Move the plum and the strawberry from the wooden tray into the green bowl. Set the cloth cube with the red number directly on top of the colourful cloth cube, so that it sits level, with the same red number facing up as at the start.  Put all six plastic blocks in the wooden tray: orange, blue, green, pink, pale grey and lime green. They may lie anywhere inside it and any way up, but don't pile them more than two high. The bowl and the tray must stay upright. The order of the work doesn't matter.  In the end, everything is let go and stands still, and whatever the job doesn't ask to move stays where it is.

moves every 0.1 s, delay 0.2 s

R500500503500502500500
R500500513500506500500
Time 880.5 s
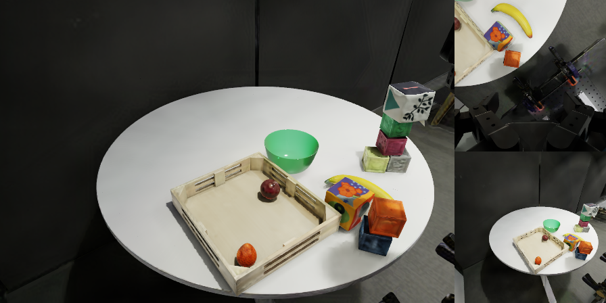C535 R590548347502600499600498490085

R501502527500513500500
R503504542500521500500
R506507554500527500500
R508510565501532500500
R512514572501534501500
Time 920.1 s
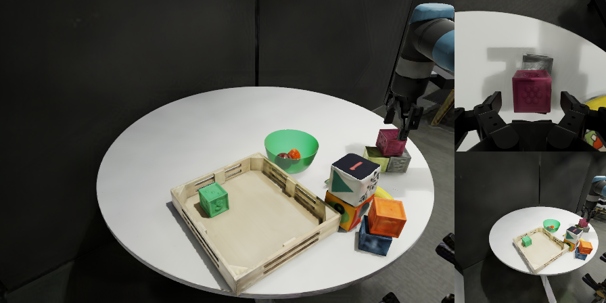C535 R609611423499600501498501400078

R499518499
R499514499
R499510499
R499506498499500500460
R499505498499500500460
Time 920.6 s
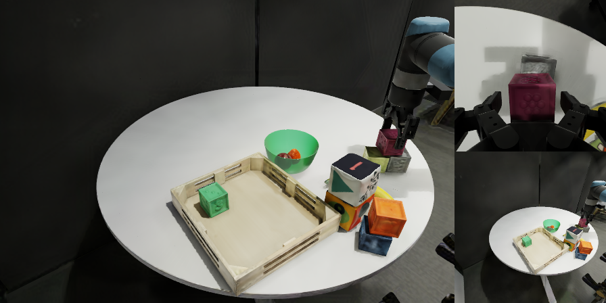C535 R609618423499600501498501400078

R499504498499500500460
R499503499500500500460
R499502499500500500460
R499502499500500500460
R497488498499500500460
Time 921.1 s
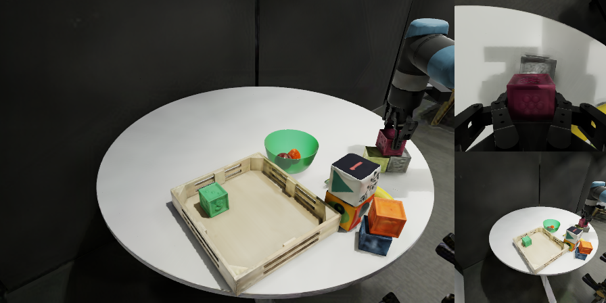C535 R609619423499600500498500400049

R494475497
R481461490
R469456485
R459454480
R457456480
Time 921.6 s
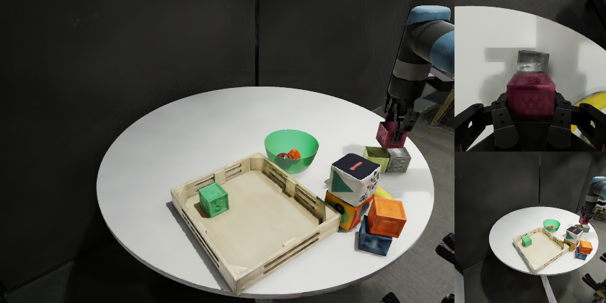C535 R607612421499600499497499400048

R455460478
R453461478
R469475486
R486488495
R499498501
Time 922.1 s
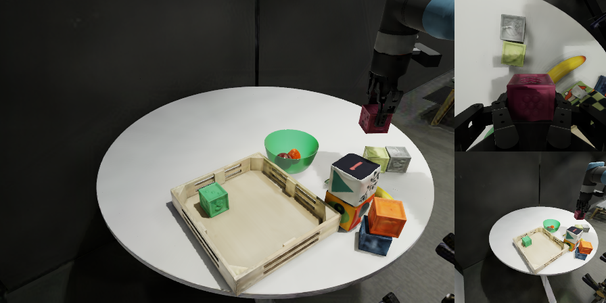C535 R586592411499600499497499400048

R499498501
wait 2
R490502499500498500490
R462511496500493500490
R424525488500485500490
R388539474500479500490
R367550456500475500490
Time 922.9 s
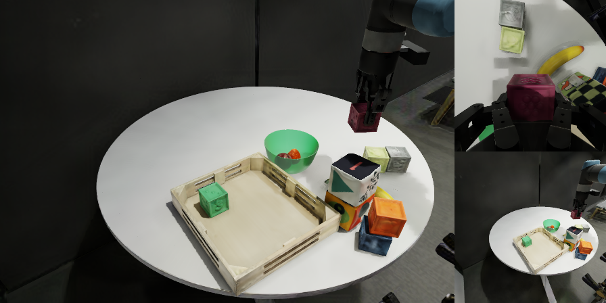C535 R580591410499600500500500400048

R411535466500484500490
R411538454500483499490
R404544438500481499490
R416539444500483500490
R433535444500486500490
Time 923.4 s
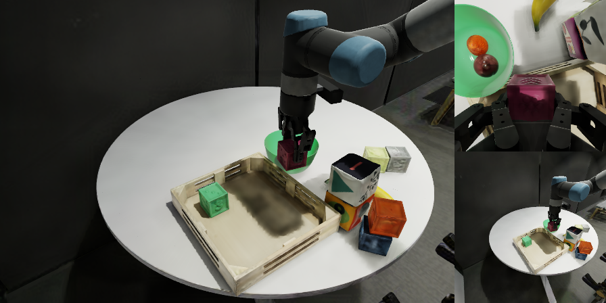C535 R528609393500600500533500406048

R444531446500488500490
R445533444500487499490
R477516474499494500490
R495506494
R500503500
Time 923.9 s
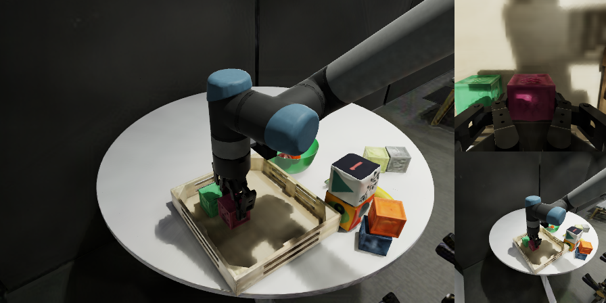C535 R498624368500600500553500415048

R500503500
R501503500
hold
hold
hold
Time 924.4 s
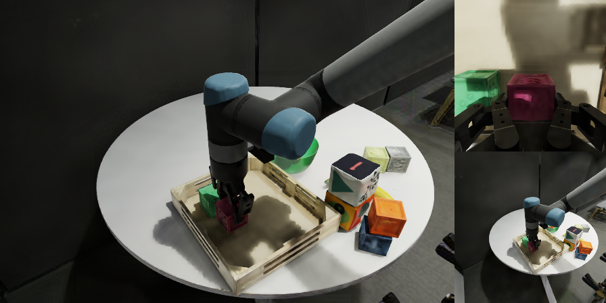C535 R497624367499600500554500416048

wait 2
R500506500
R500511500
R501514500
R501512500
R501509500
R501507500
R501504500500500500518
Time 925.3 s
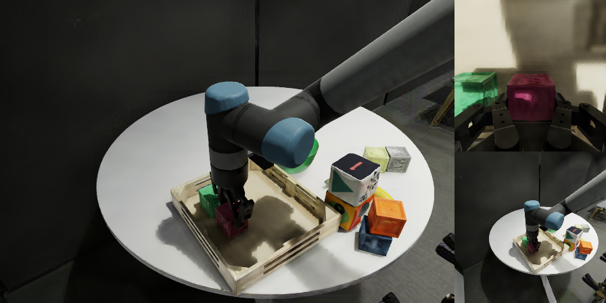C535 R497629367499600500554500416048

R501502499500500500518
R501501499500500500518
R501500499500500499514
R500486500
R500472500
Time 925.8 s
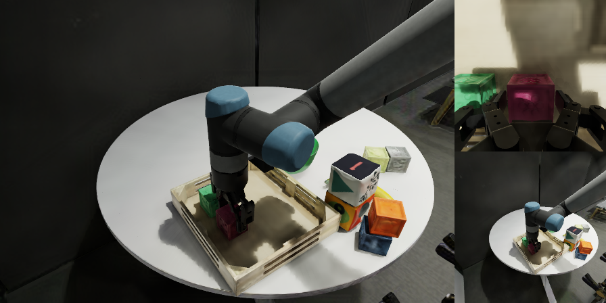C535 R497630367499600500554500416064

R505459508
R511456516
R517457526
R520460530
R522463534
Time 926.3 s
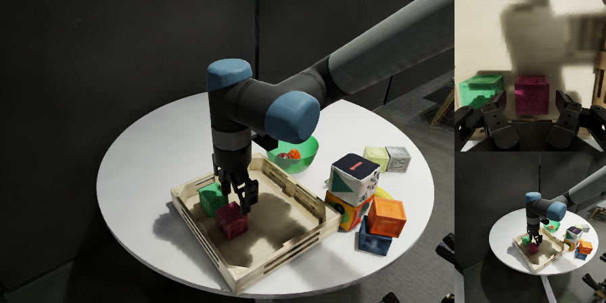C535 R500619369501600499554499416066

R523463534
R523464535501500501512
R524465535501500501512
R515477523501500501512
R506487510
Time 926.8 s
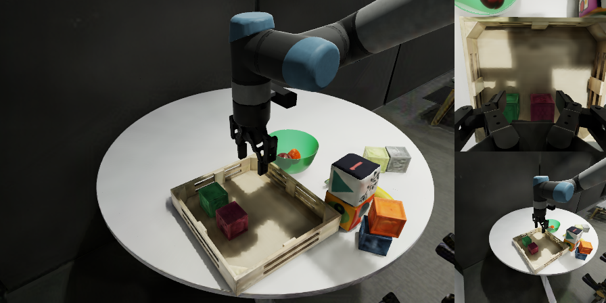C535 R511602385500600499554499416071

R500495501
R500495501
R500496501
R499496501
R500497501
R500498500
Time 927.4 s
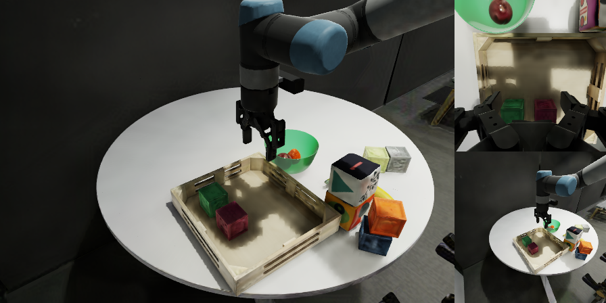C535 R514599389500600500554500416078

hold
hold
hold
R508503507500503500500
R532511525500509500500
R567521548500518500500
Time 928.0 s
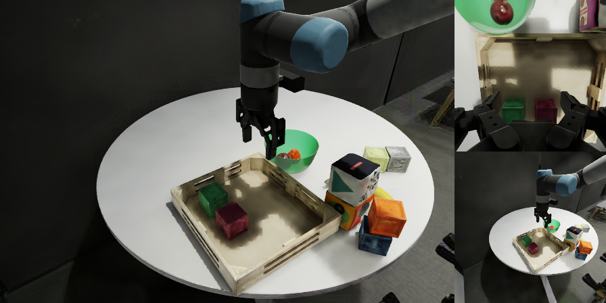C535 R514598389500600500554500416078

R601530563500526500500
R625534565500532500500
R638536556500534500500
R638534542500533500500
R626530526500530500500
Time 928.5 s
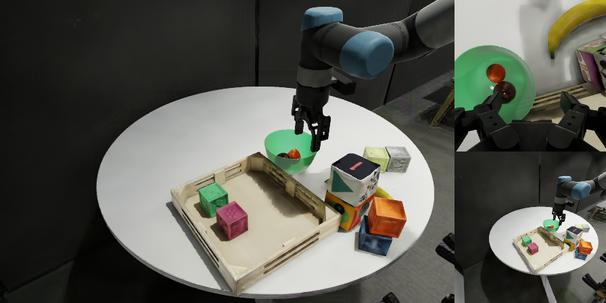C535 R553609412500600500522500402078

R601523513500524500500
R565515505500516500500
R529506501500507500500
R507502500
hold
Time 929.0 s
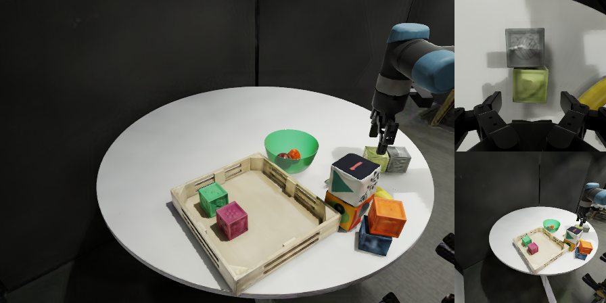C535 R598620421500600500484500401078

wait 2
R500506499
R500512500500502500500
R500517500
R500518499
R500518499
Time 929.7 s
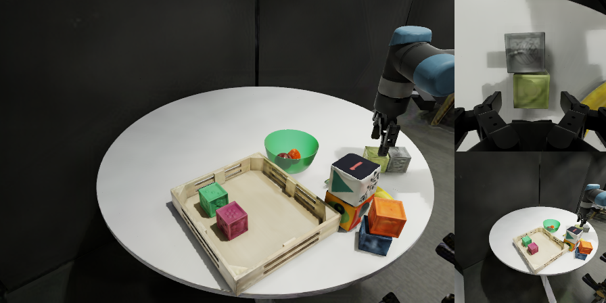C535 R600622421500600501482501402078

R500519499
R500519499
R500518498
R500513499
R500510499
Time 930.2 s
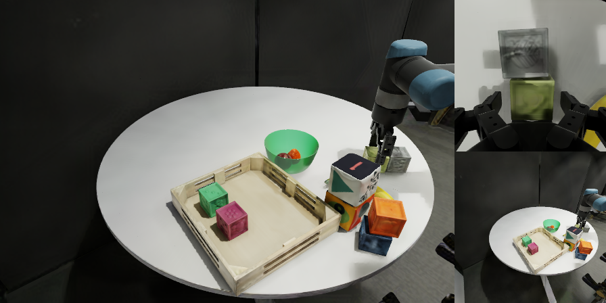C535 R600630421500600501481501402078

R500506499499500500460
R500504499499500500460
R500502499499500500460
R500502500500500500460
R500502500500500500460
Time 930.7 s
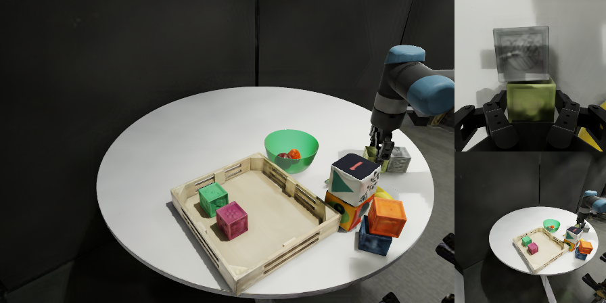C535 R600632421500600500481500402055

R500502500500500500460
R497488499499500500460
R494475498499500500460
R481464495
R469462492
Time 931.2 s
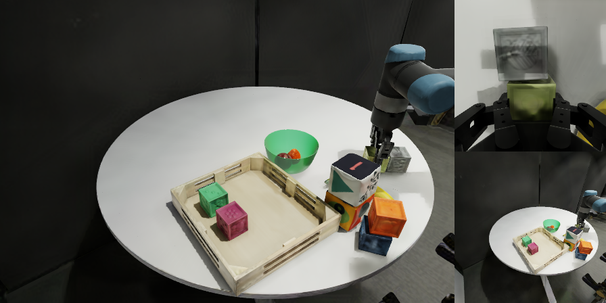C535 R600630420500600500481500402045

R459461490
R458462490
R457464490
R456464489
R455465489
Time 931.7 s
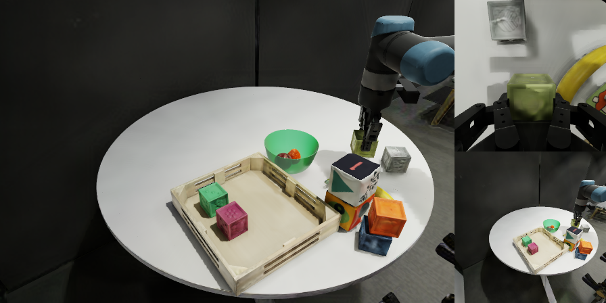C535 R585613416500600499481499402045

R455465489
R455466489
R454466488
R454466488
R454466488
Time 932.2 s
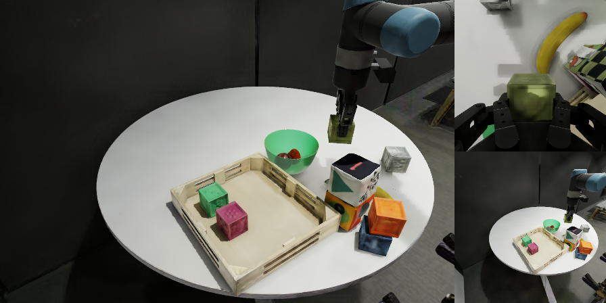C535 R565598411500600499481499402045

R470478493
R486490497
R498498500
R499498500
R499498500
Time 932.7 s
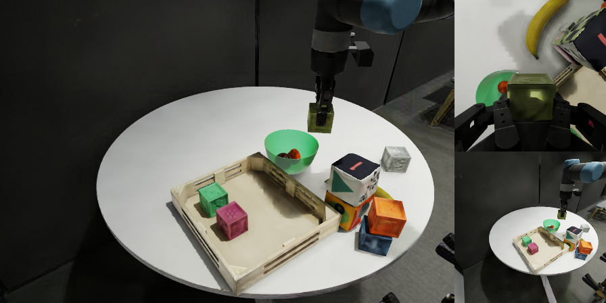C535 R552589408500600499481499402045

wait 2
R488506500501495500490
R458523498501482500490
R421547491500467500490
R393568480499455500490
R387579467500452500490
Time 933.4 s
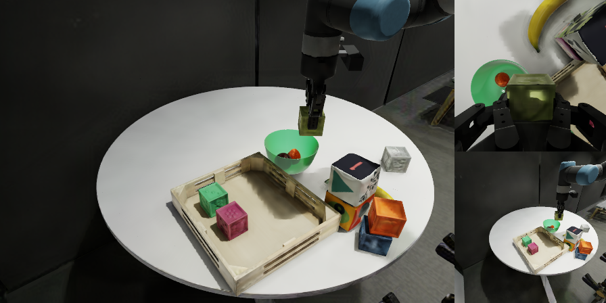C535 R543593407500600500494500400046

R400575460500457500490
R433555467500471499490
R469528483500487499490
R493510496500497499490
R501503500
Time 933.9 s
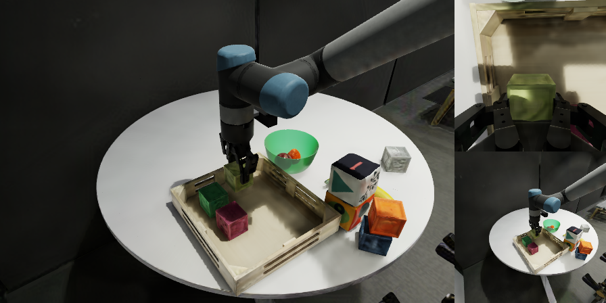C535 R501621394500600500553500415045

R501503500
R501503500
R501503500
R501503500
R501502500
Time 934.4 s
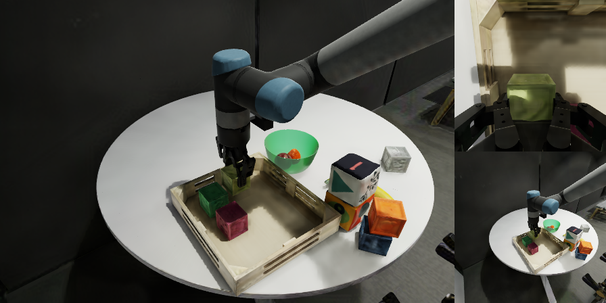C535 R500622394500600500554500416045

hold
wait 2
R501506500
R501512500
R501516500
R501517500
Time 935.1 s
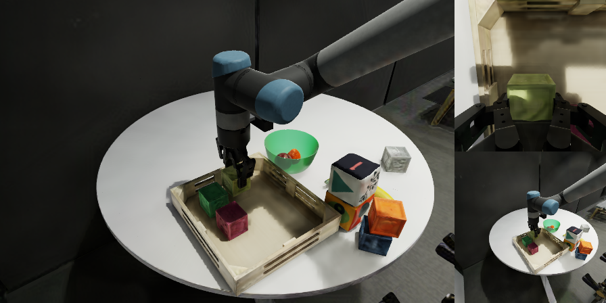C535 R500624394500600500554500416045

R501514500
R501511500
R501507500
R501504500500500500521
R501502500500500500521
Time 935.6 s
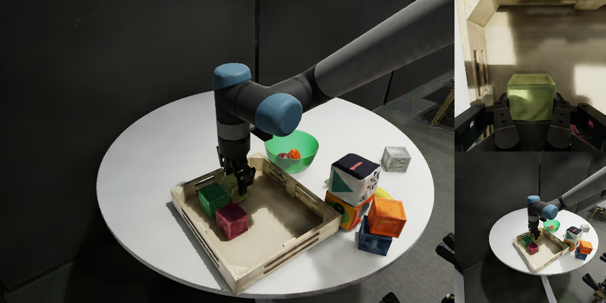C535 R500629394500600500554500416045

R501501500500500500520
R500500500500500500516
R500486500
R500472500
R510462503
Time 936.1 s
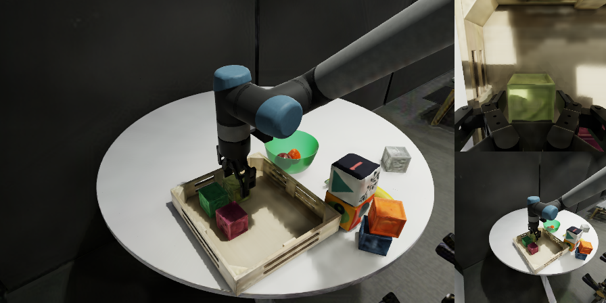C535 R501630394500600500554500416066

R520461507
R530464509
R532466509
R535469509500500501512
R536469510500500501512
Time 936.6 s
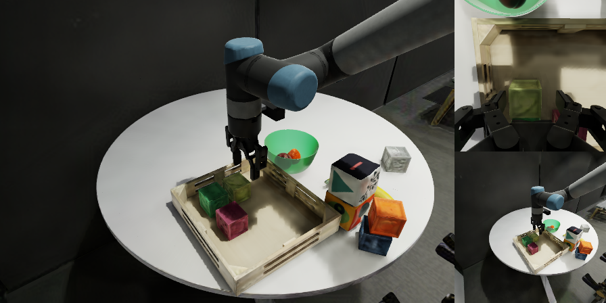C535 R507617395500600500554499416066

R523479506500500501512
R509489503
R500496500
R500497500
R500497500
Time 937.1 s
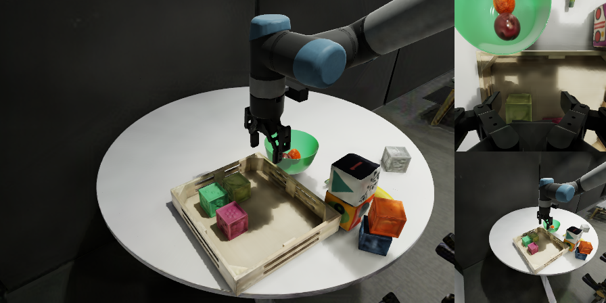C535 R519608398500600499554500416078

R499497500
R499498500
R500498500
hold
R510500507500502500500
R538506524500509500500
R578512544500517500500
R615517555500525500500
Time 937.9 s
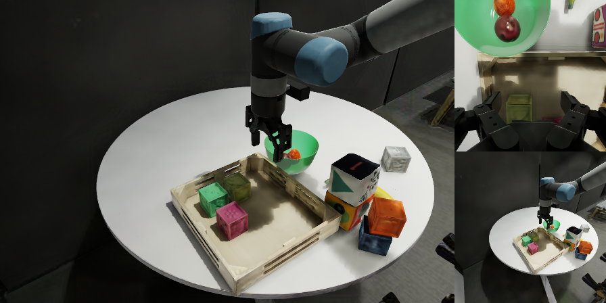C535 R520607398499600500554500416078

R641520553500530500500
R595513532500521500500
R599513522501521500500
R609515514501523500500
R638518510500529500500
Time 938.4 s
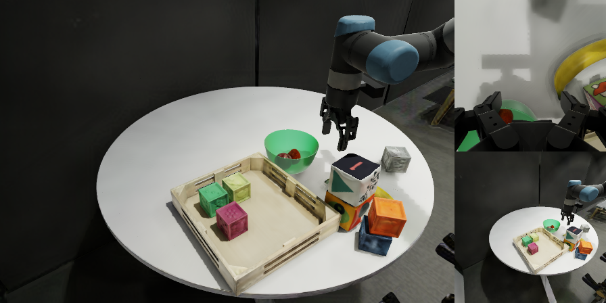C535 R569614419499600499519500402078

R608514500500524500500
R568508496500515500500
R529504497500507499500
R507501499
hold
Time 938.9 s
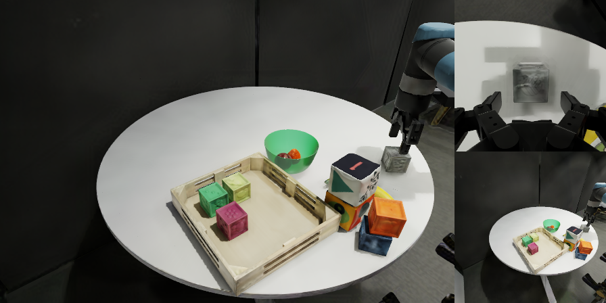C535 R613620420499600500486500401078

hold
hold
R500506500
R500511500
R500516500
R500518499
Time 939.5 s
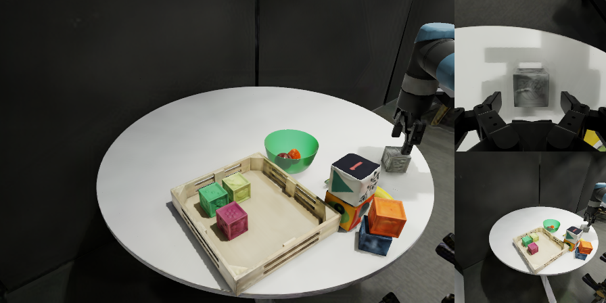C535 R614621420500600500485500401078

R500519499
R500519499
R500518499
R500517498
R500513498
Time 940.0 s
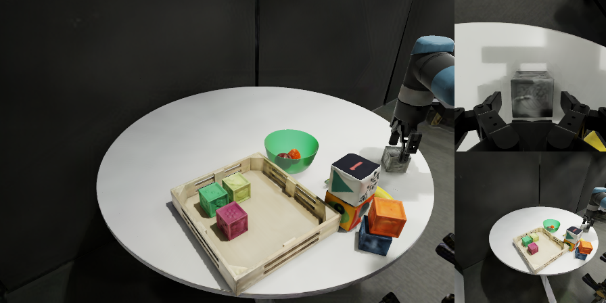C535 R614627421500600500485500401078

R500510499
R500506499500500500460
R500504499500500500460
R500502499500500500460
R500501499499500500460
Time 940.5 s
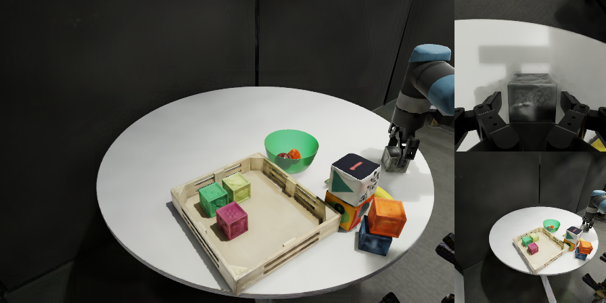C535 R614632421500600500485500401070

R500501499499500500460
R500501499500500500460
R497488499500500500460
R495474499
R480459496
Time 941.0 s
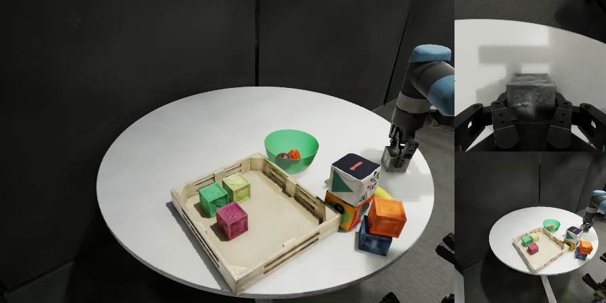C535 R614632420500600500485500401049

R467454495
R455454493
R453456493
R450459492
R449460492
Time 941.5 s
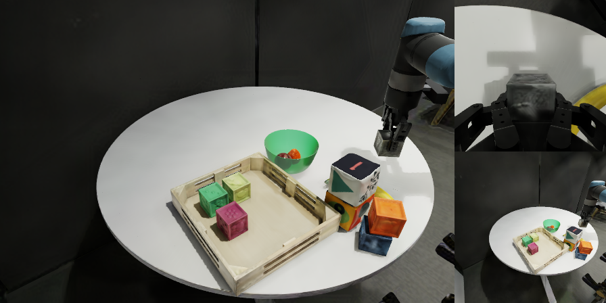C535 R602615418500600499485499401049

R466474495
R485487499
R499497501
R499497501
R499497501
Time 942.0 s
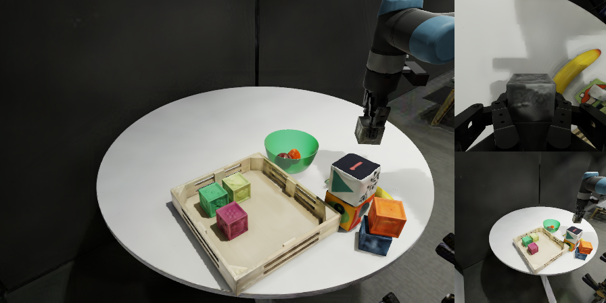C535 R587604415500600500485500401049

R499498501
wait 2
R485500501500495500490
R445502503500484500490
R393506499500469500490
R352511486500458500490
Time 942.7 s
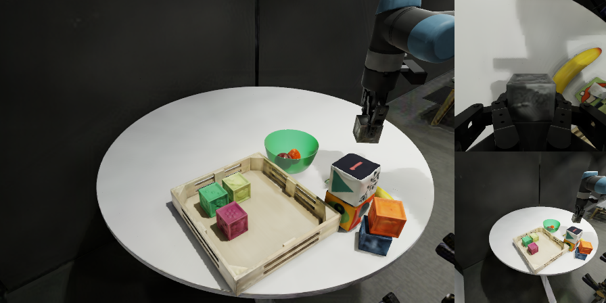C535 R584603416500600500489500401049

R397509485499471500490
R398512473499471500490
R402513465499472500490
R400514461500471500490
R455509479500487500490
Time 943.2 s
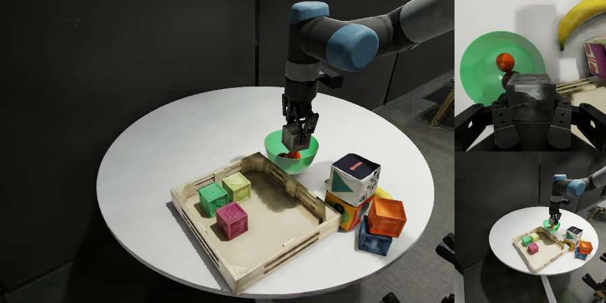C535 R533606410500600500538500407048

R489505494499497499490
R500504500
R501504500
R501504499
R501504499
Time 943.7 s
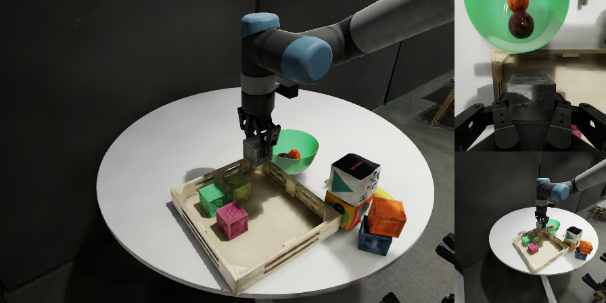C535 R515608403500600500554500416047

R501503500
R501502500
hold
hold
hold
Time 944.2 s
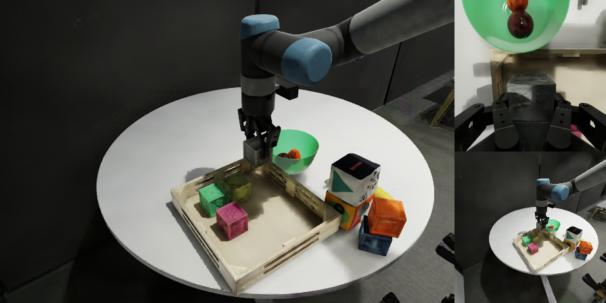C535 R515609403500600500554500416047

R500506500
R500512500
R500516500
R501516500
R501516500
R500517500
R500517500
